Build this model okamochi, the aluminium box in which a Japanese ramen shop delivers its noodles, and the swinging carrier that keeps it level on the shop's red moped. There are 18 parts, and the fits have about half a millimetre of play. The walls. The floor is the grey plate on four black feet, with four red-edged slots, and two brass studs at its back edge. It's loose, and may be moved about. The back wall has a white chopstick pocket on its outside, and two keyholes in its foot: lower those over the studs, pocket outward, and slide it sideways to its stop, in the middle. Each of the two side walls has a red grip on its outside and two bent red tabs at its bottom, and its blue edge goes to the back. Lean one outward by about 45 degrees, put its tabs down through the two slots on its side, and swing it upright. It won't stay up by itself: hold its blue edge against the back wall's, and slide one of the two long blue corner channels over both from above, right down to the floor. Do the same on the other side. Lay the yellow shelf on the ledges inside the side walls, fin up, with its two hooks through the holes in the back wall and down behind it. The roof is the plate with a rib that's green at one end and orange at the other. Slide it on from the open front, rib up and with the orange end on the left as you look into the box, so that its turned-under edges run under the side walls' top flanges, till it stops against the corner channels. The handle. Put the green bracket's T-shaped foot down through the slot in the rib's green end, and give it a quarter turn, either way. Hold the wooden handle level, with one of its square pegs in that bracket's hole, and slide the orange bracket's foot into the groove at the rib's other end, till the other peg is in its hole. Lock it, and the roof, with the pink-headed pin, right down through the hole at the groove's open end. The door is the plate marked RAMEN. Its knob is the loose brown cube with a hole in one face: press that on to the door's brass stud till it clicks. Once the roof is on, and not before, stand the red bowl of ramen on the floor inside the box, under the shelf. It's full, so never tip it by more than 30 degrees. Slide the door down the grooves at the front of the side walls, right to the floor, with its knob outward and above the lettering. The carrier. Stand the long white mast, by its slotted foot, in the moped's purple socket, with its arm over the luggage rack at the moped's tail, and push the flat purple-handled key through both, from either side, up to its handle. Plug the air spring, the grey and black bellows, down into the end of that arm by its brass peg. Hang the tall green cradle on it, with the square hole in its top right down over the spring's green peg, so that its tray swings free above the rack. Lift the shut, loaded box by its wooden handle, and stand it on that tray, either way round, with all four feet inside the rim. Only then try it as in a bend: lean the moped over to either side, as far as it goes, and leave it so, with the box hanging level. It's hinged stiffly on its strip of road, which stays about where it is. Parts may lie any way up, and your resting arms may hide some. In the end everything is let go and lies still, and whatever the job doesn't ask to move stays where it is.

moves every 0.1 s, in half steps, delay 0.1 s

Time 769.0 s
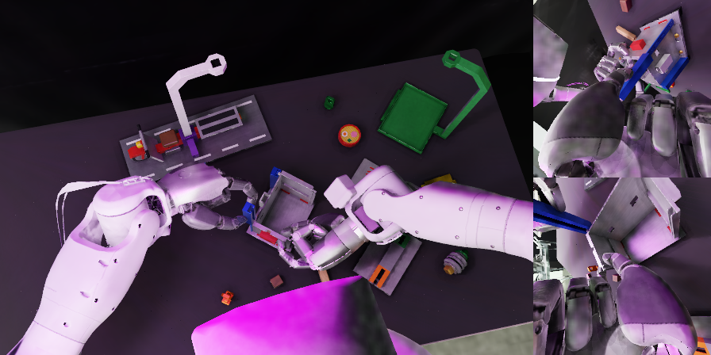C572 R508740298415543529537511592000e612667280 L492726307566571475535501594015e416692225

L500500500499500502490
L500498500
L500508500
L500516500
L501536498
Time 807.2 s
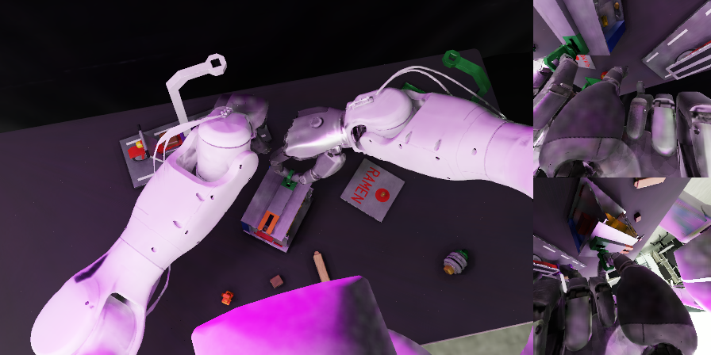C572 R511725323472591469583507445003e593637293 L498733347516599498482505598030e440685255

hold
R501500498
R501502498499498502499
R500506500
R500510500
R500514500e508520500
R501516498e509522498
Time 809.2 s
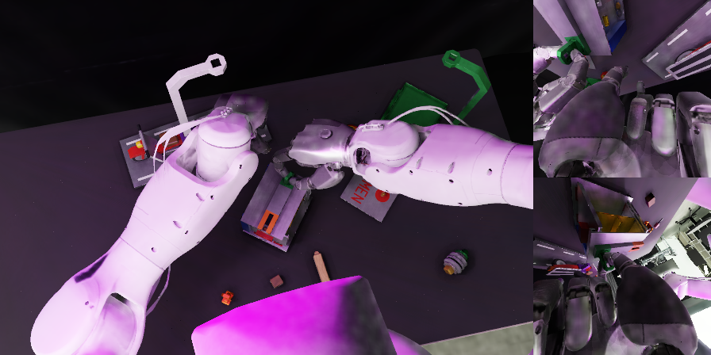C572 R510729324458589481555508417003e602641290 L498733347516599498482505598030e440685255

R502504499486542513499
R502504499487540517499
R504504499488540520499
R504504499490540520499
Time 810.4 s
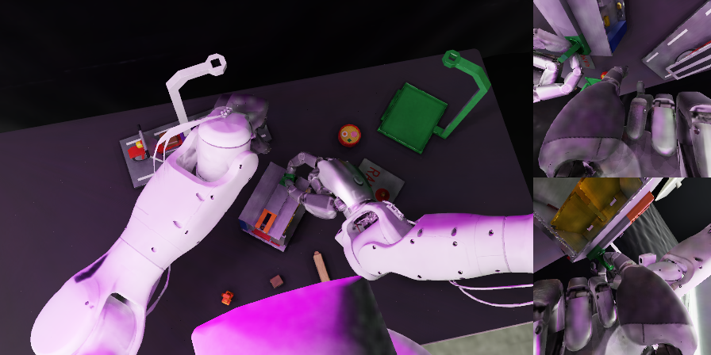C572 R510728325420554527468501405003e612668278 L498733347516599498482505598030e440685255

R506506500501520511499
R504508499499510504499
R502508499
R502508499
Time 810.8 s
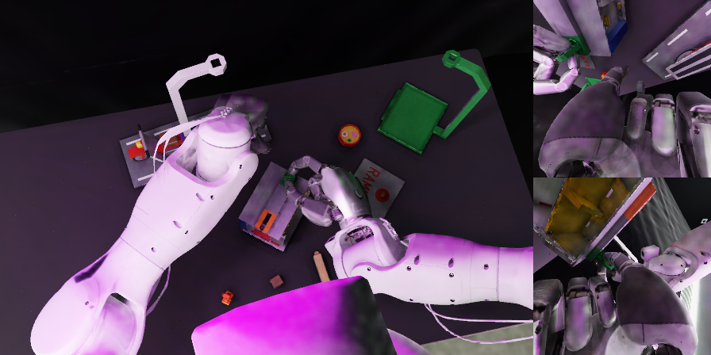C572 R510728325420549535461501408003e614680270 L498733347516599498482505598030e440685255

R504508499
R504506499
R502506499
R502508499
R502506499
R502506499
R504506499
R504506499
R502506499
R502506499
R502506501
R502506501498500499514
R502506499498500499507
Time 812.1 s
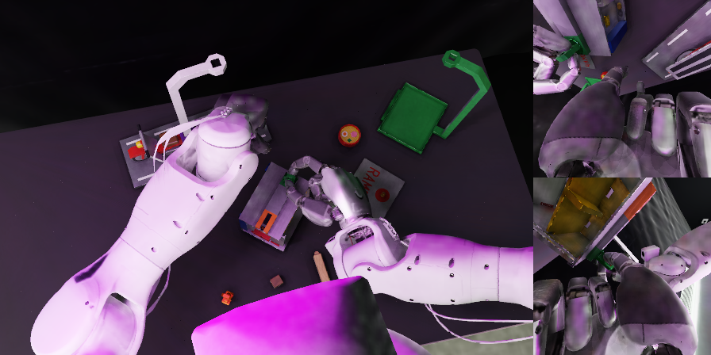C572 R510728325420549534461501408004e615680270 L498733347516599498482505598030e440685255

R502506499
hold
hold
hold
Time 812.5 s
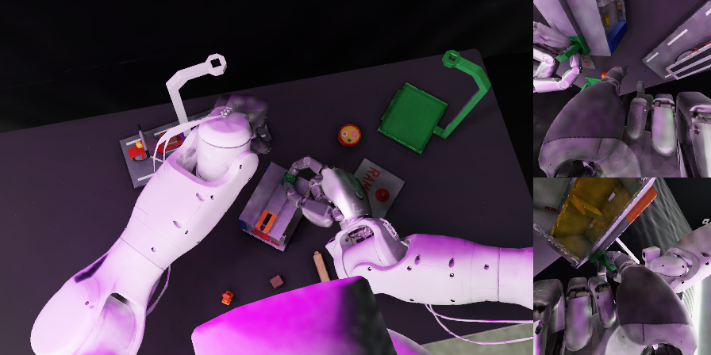C572 R510729325420550534461500408007e615680270 L498733347516599498482505598030e440685255

hold
R505502497500500500525
R510504494500500500525
R507502496500500500513
R502500499e504510486
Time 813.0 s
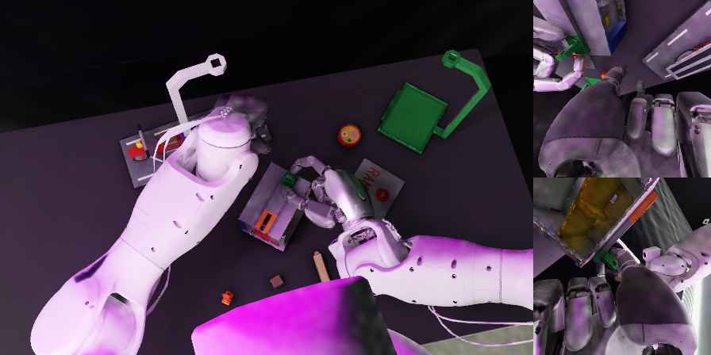C572 R512730324421550534460500408028e616681269 L498733347516599498482505598030e440685255

Re503512488
hold
hold
hold
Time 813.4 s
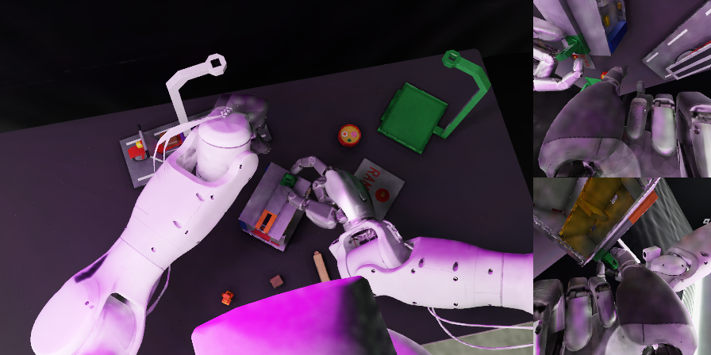C572 R512730324421550534460500408028e616681268 L498733347516599498482505598030e440685254

hold
hold
R510492494 L503484490501504496500
R519486491 L507468483503508490500
R546474490 L515446459506518477500
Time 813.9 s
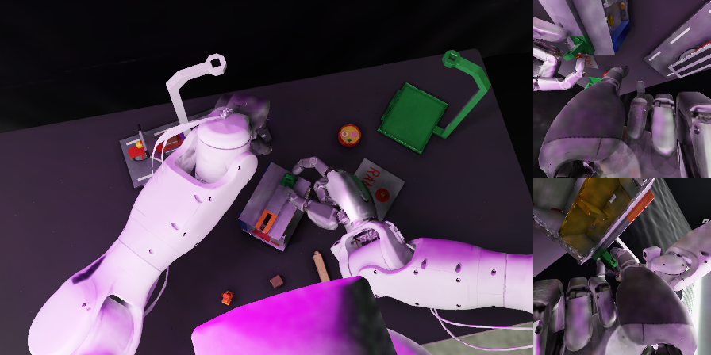C572 R514728323421550534461500408028e620679265 L499729345519598498485505599030e436686252

R567462489e559468450 L527428433509528467500
R578460503e560462446 L522454421509528467493
R579462513 L521484416510528470493
R556472513 L512504439505520481500
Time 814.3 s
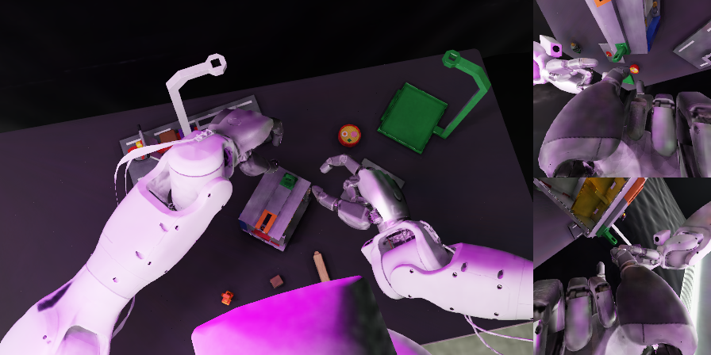C572 R529720323420550534461500408028e629672259 L505719329542591498507499600023e427687244

R535484508 L503510466503512490500
R516494502 L502504484504506495500
R504498501 L499502496
hold
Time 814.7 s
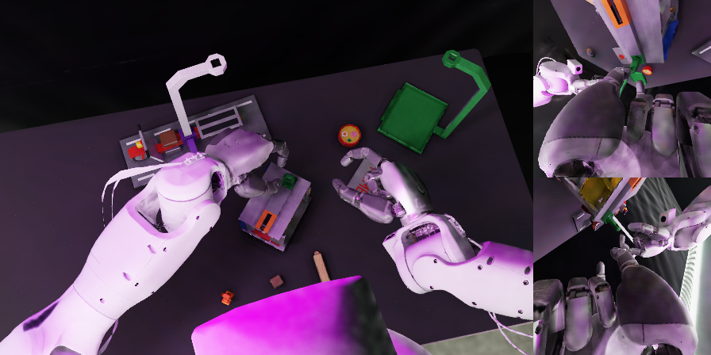C572 R534718324421550534460500408028e632667256 L506720324546589497513497599023e423689239

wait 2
L504510501
L510522501
L517532498
L521540498
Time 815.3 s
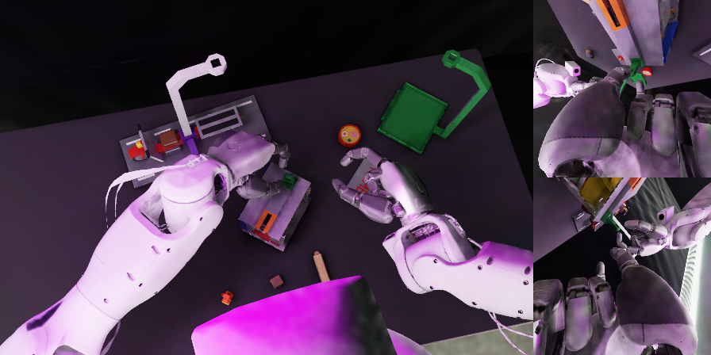C572 R534718324421550534460500408028e632667256 L508724324546589498512496599023e424690239

L519532499
L513520499
L508508500498498499488
L509504498498498499488
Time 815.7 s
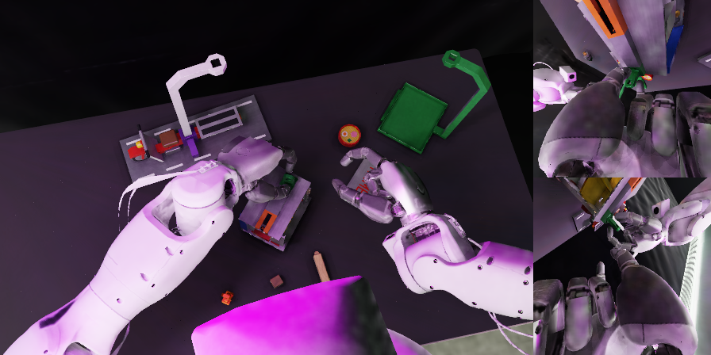C572 R534718324421550534460500408028e632667256 L510729324546589497512497599015e426692239

L506502500500500500485
L506502500500500500491
L504500501
hold
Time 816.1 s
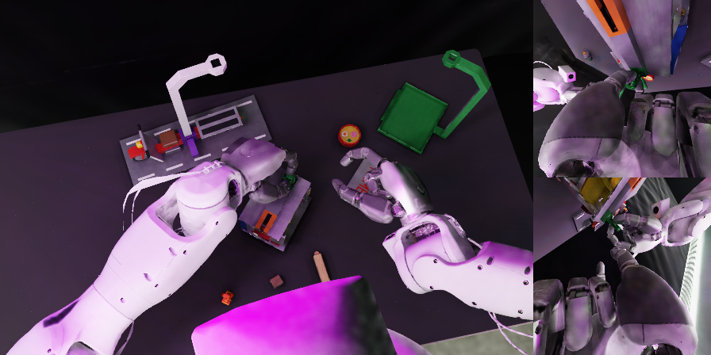C572 R534718324421550534460500408028e632667256 L512729324546589497512497599004e427692240

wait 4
L500502500
L500504500
L500504500500510500498
L498504499500518500498
L499502498499528502499
L499502498499538502499
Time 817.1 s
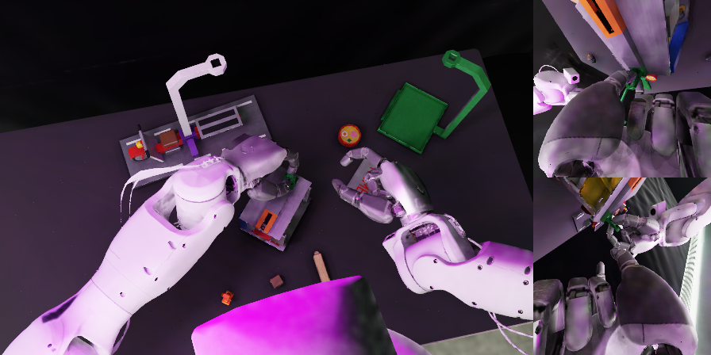C572 R534718324421550534460500408028e632667256 L512729324546588491524497597004e427690242

L498502499500530500499
L498502499500518500499
L498502499499508502499
hold
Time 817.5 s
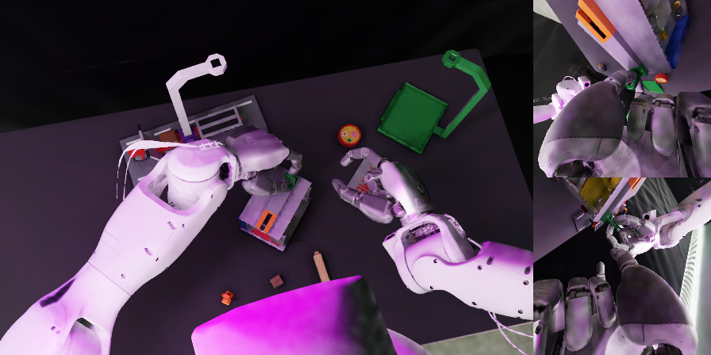C572 R534718324421550534460500408028e632667256 L512729324544588484539497592004e428686246

hold
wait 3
L500502500500500500514
L500502500500500500506
hold
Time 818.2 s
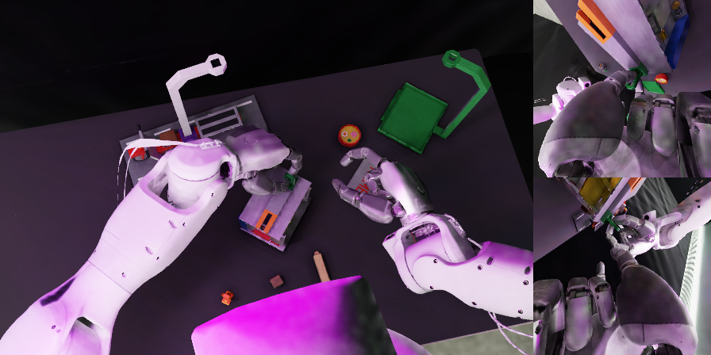C572 R534718324421550534460500408028e632667256 L511730324543589484539497592008e428686247

hold
hold
hold
hold
L494498500500500500525
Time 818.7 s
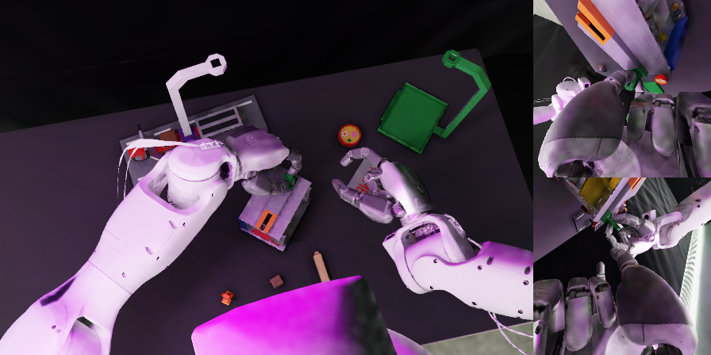C572 R534718324421550534460500408028e632667256 L511730324543589484539497592006e428686246

L487498503500500500525
L491500502500500500513
hold
hold
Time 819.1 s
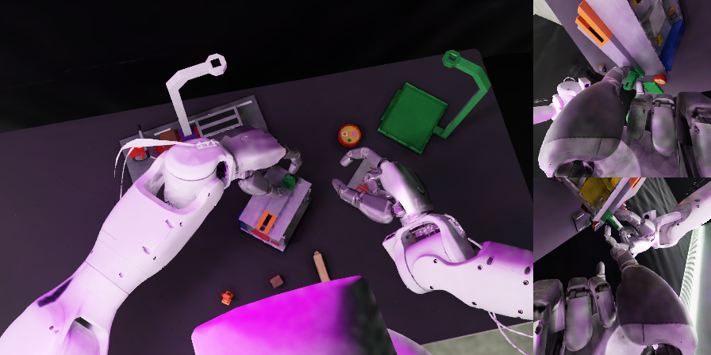C572 R534718324421550534460500408028e633667256 L510730324544589484539497592027e428686246

hold
R500506494505490495500 L495490503
R499510489508482492500 L493484504
R498522477515462481500 L486472505
R495532464524444473500 L482462505
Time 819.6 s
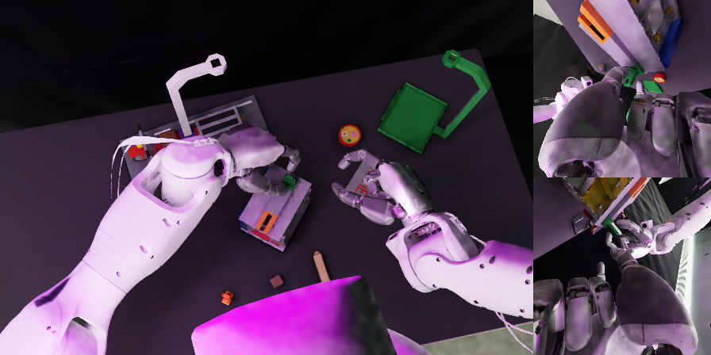C572 R532721320420556521483512402028e633666256 L508725325544589484539497592027e426685246

R496538460530434467500 L484470506
R496540455532428465500 L489480503
R496542455532426465500 L496490501
R494542455533426463500
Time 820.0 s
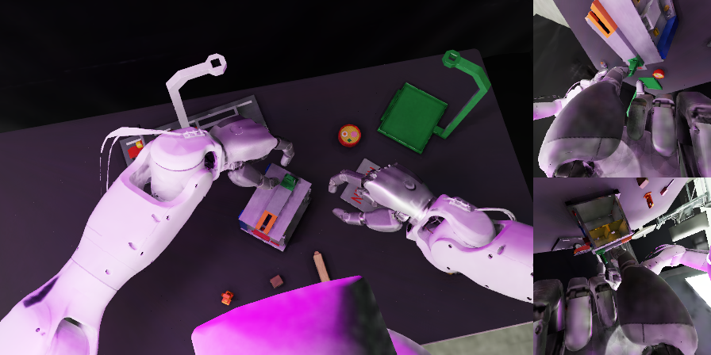C572 R531729311430571498533531411028e632665258 L506722326544589484539497592027e425683246

R493540457532426465500
R491540456532426465500
R492540454533426463500
R492540454532426465500
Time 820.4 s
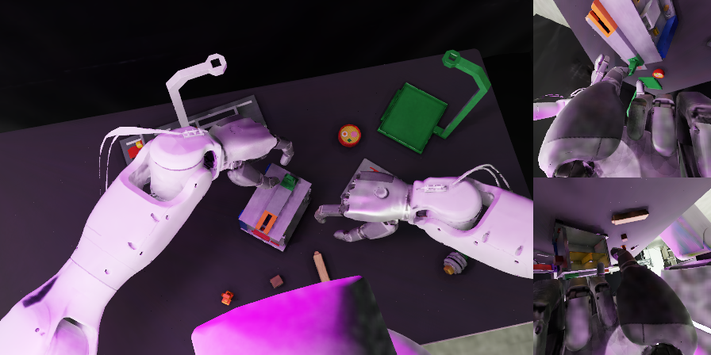C572 R530738301458590486582532453028e627666265 L506722326544589484539497592027e425683246

R491540456532426465500
R491540456530428465500
R492532462526440472500e446460568
R494524469523450477500
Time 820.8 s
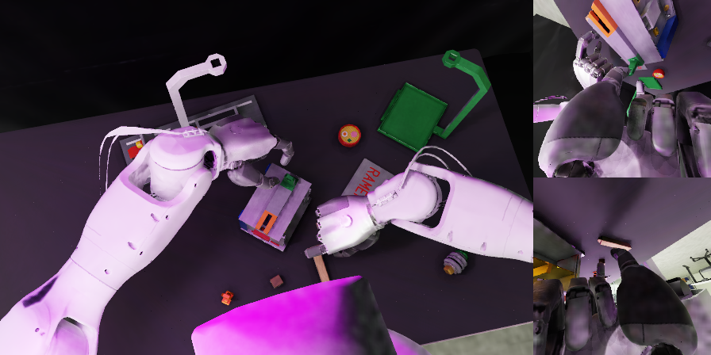C572 R529747291487599493599513506028e619665275 L506722326544589484539497592027e425683246

R497516481515466483500
R497512487507480489500e469474529
R499506496504490495500e483482518
hold
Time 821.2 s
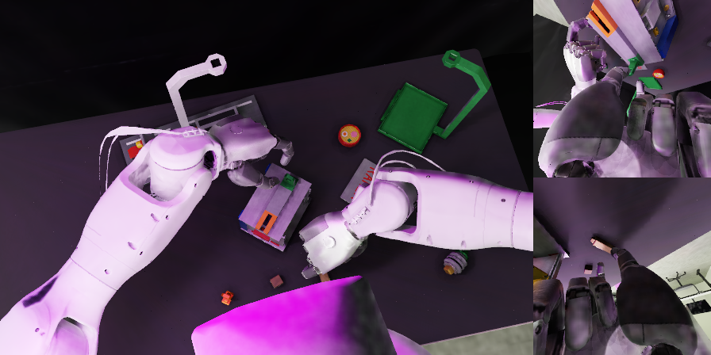C572 R528749289497600499597504524028e612660282 L506722326544589484539497592027e425683246

hold
hold
R501512498
R501524498
R500536500
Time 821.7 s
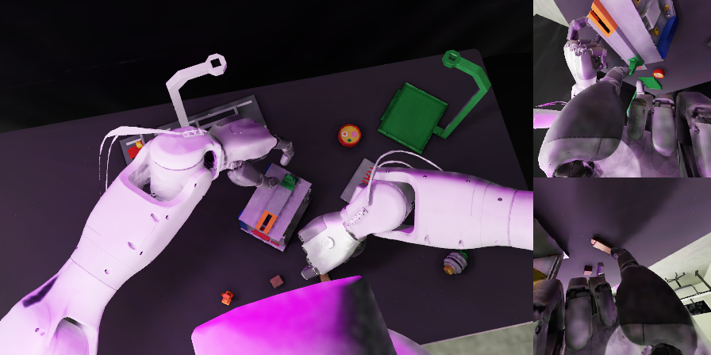C572 R528752288497600499597503525028e610659284 L506722326544589484539497592027e425683246

R498544499e469494521
R499534498e467484524
R498520501
R499512498499500502492
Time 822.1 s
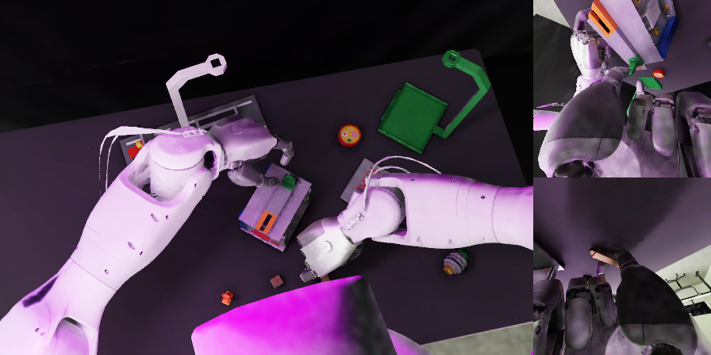C572 R528759288497600499597503525028e606659286 L506722326544589484539497592027e425683246

R502506494499500502492
R501504496502500501485e481474516
R501502498500500500489e474466520
R498500499500500500486
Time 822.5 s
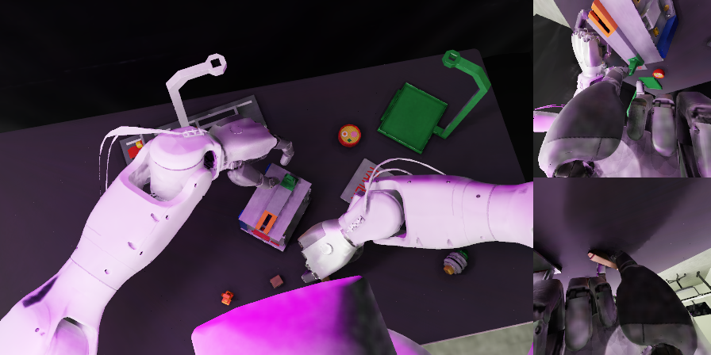C572 R528760287496600499597504525014e603657288 L506722326544589484539497592027e425683246

R500500500500500500488
R500500500500500500488
R500500500500500500488
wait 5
R500486500 L495502505504492495500
R500474500 L491502510507486489500
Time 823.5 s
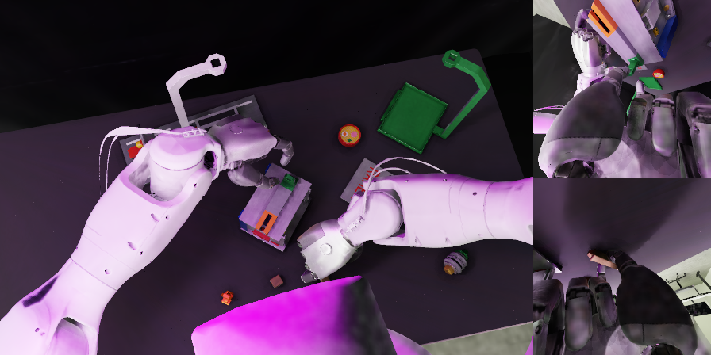C572 R528759287496600499597504525014e603654289 L506722326545588486537495593027e424684244

R494446509502506501490e503448503 L478508519512468478500
R488422513501512502490e508430502 L470510527519452468500
R479410523503522503490 L461516529523442463500
R475410531503528505490 L460514533524440459500
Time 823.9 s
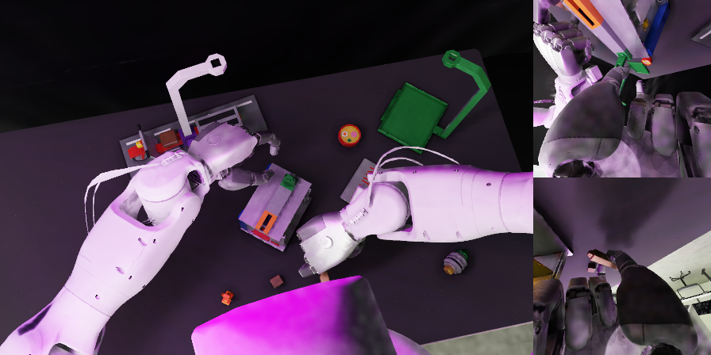C572 R525744290495600501599505515014e605644288 L500723332563576516503477597027e423692234

R470410535503532505490 L465512528520448464500
R465412538503536505490e516456488 L473510522516458471500
R459420545501544504490e504462493 L484506514511474482500e511516484
R453426551499550502490 L490506508505484489500e506508493
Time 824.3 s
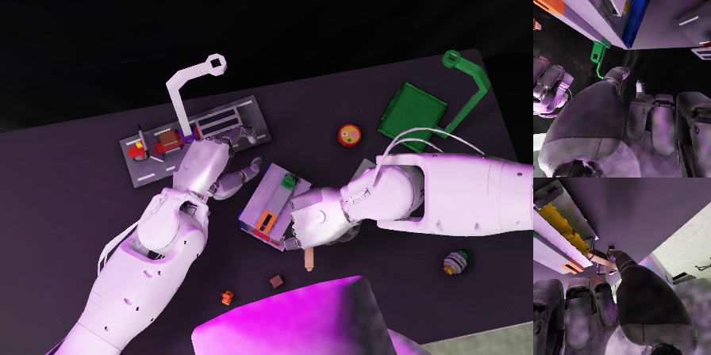C572 R517725298492600504599509487014e608637286 L494725337569557544468469590027e425699225

R445456558496556499490 L495502505504492495500
R440486562493560496490
R458518547495544495490
R477536531497524497490
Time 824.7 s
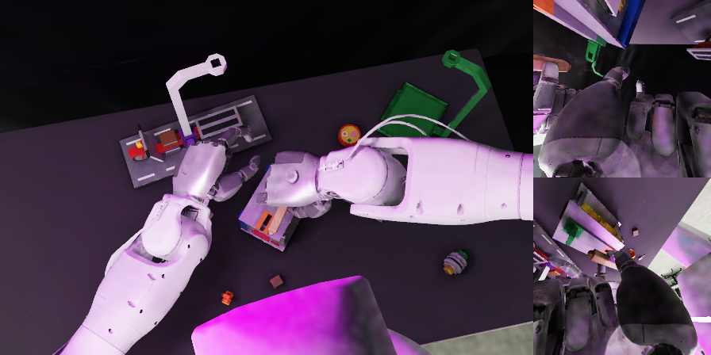C572 R506721311495600504586506450014e603636289 L494725338568555548464468588027e425700225

R495534519496510499490
R503524513
R503512505
hold
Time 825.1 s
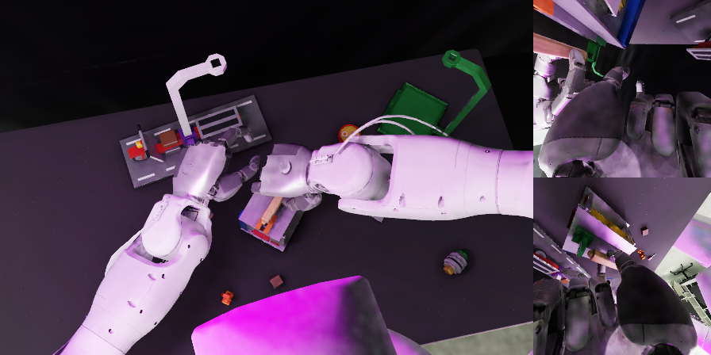C572 R506726314496600502584504446014e600639290 L494725337568555548464468588027e425700225

hold
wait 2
R498502501502500501490
R498502501503502503490
R502502507
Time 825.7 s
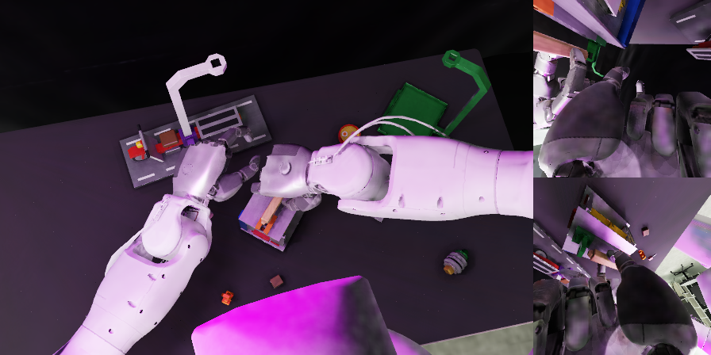C572 R505726314495600504584506445014e600639290 L494725337568555548464468588027e425700225

R509502513
R509500513
R509500513
R504500507
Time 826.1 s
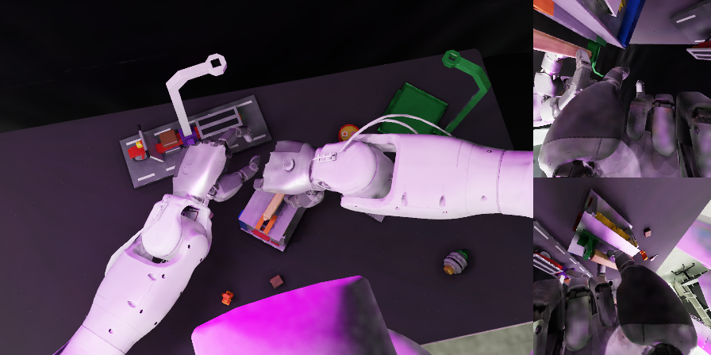C572 R507727317495600504583506445014e600639290 L494725337568555548464468588027e425700225

hold
hold
hold
L491494489495498495500
L481490478492496492500
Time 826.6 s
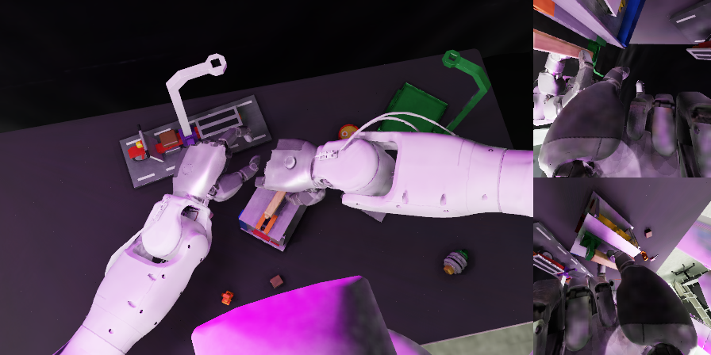C572 R507727317495600504583506445014e600639290 L493724337569554547463470588027e423700222

L457486453481490478500
L438480431472486465500
L421484416464480457500
L415488410457476451500
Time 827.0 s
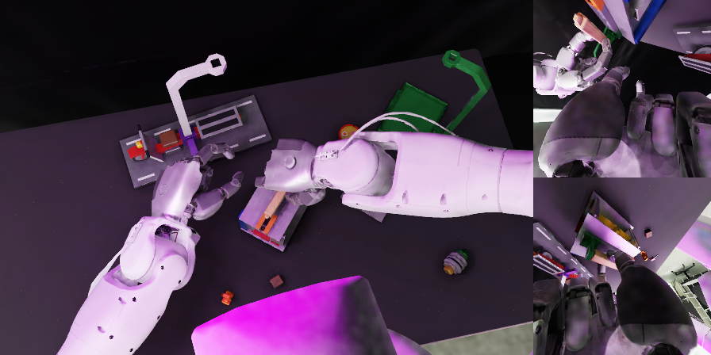C572 R507727317495600504583506445014e600639290 L481720323577545545450498587027e415695209

L416498407452474448500
L417504403451472445500
L423514400447472442500e446398425
L430520400443472441500e446376446
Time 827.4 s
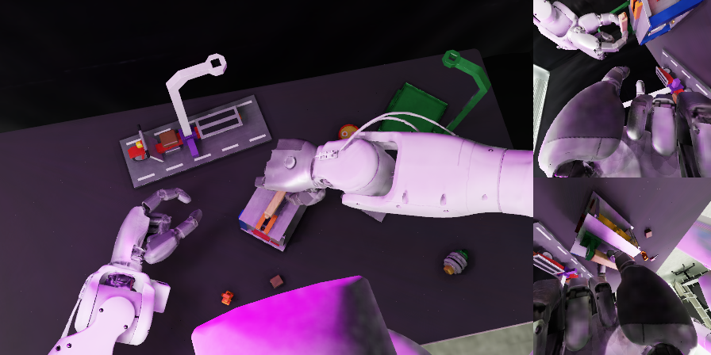C572 R507727317495600504583506445014e600639290 L464720303583527548445551566027e404679191

L437526404443470443500
L447532405441470443500
L463538407440470444500
L473540408439470442500
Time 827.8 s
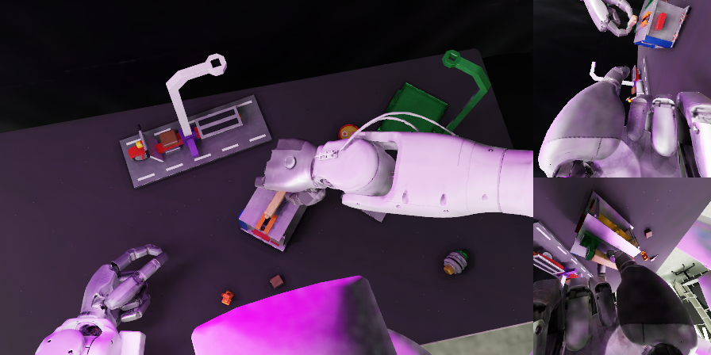C572 R507727317495600504583506445014e600639290 L453727283580513559468592523027e397655187

L486542415439470442505
L494540424443470443505
L511538430443470443500
L521538437441470443500
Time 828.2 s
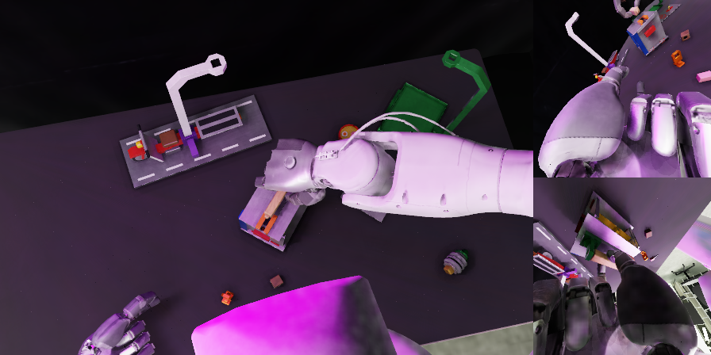C572 R507727317495600504583506445014e600639290 L452736266569510572511597476031e395643192

L532536451442470441500
L540534459443468441500
L549530474444468439500
L554528484444468439500
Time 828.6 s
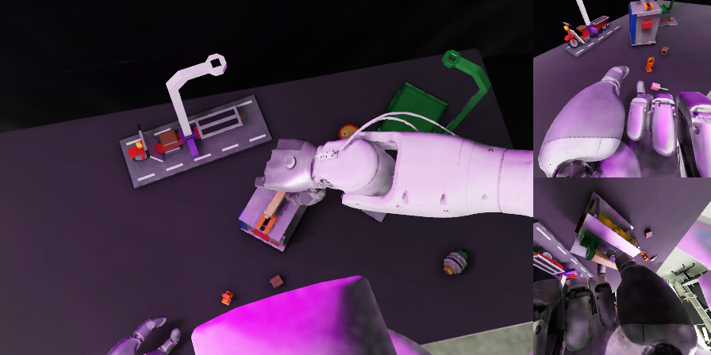C572 R507727317495600504583506445014e600639290 L460744257556516581558563448031e396651188

L560526502445466442500
L562526515447466442500
L557524528457470451500
L548522536467474460500e530582498
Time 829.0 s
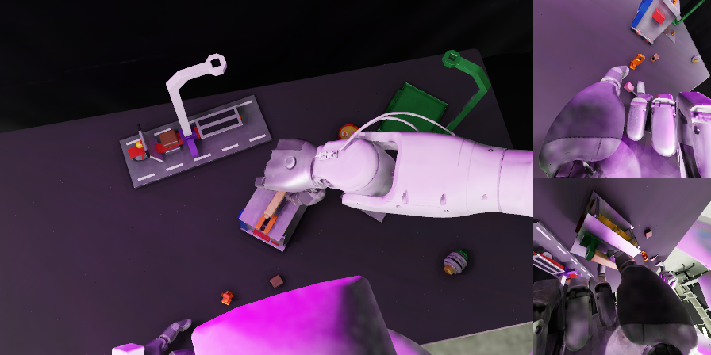C572 R507727317495600504583506445014e600639290 L472750258544528585587512452031e400668183

L533516530480484474500e521554508
L521510520489492487500
L509506511493496494500
L503502505
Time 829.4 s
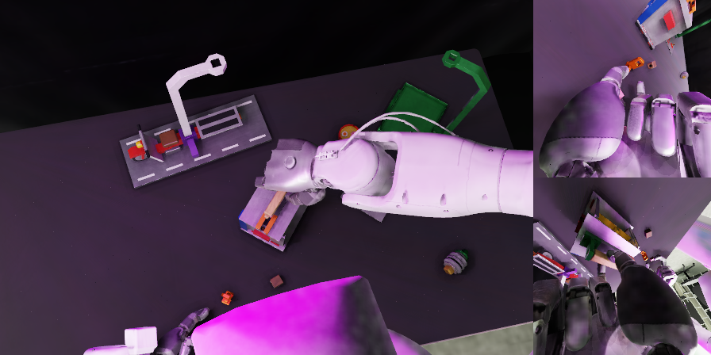C572 R507727317495600504583506445014e600639290 L477753263541532586591496459031e404678182

hold
hold
hold
L506502510
L511506520502498499500
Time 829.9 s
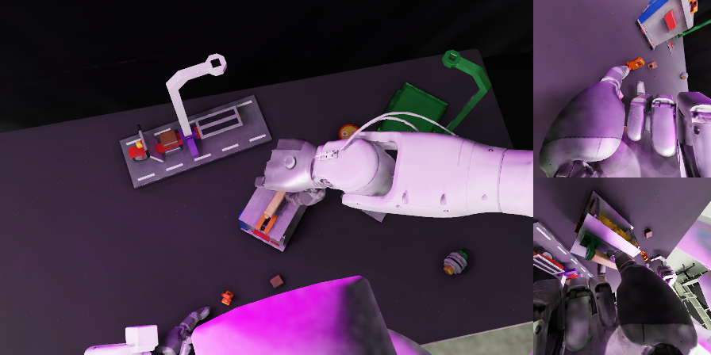C572 R507727317495600504583506445014e600639290 L478753264541532585591495459031e405680183

L516510531
L518514540
L514510533
L511504522
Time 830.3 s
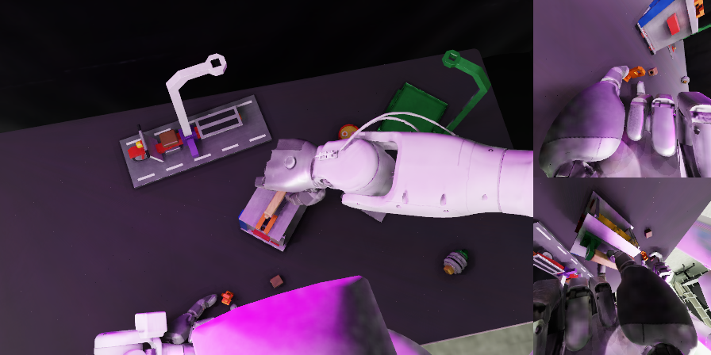C572 R507727317495600504583506445014e600639290 L481756271540531586591495459031e408686185

L506504510500500500492
L503506503500500500492e495498511
L500506500500500500485e493496511
L498502501500500500489
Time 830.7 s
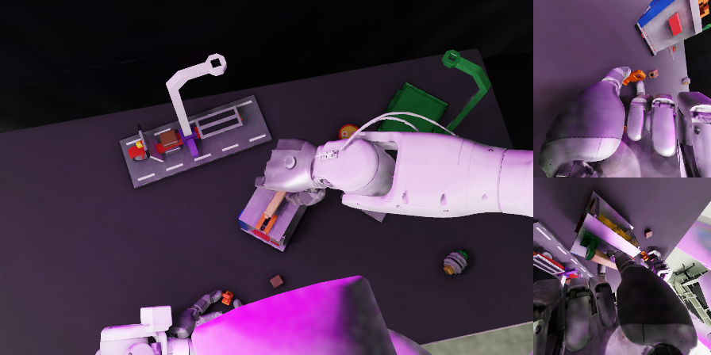C572 R507727317495600504583506445014e600639290 L482757272540532586591495459018e409688186

L499500502500500500490
L500500500500500500491
L500500500500500500491
hold
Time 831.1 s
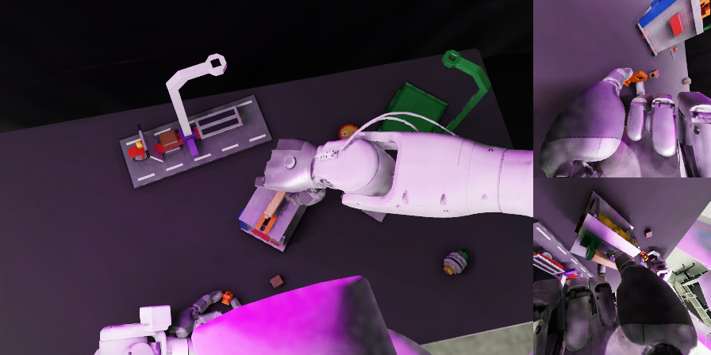C572 R507727317495600504583506445014e600639290 L482757272540532586591495459018e409687187

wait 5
L500486500
L500470500
L510450517500504500490
L519434536500508500490
L529426553502510499490
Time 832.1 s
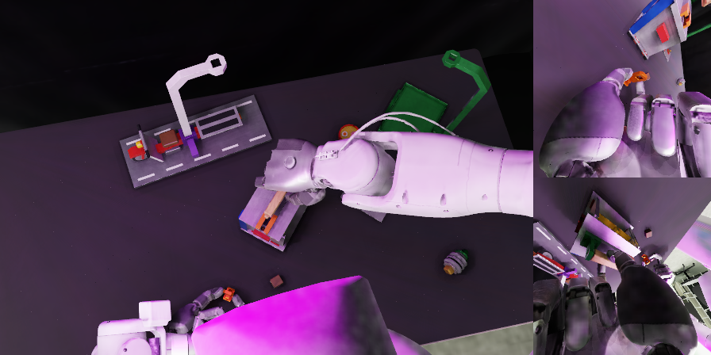C572 R507727317495600504583506445014e600639290 L484747275542532585590495457018e407686189

L535426563502512499490e497510555
L538424566501512498490e496506567
L536426566500514500490
L531450554502510501490
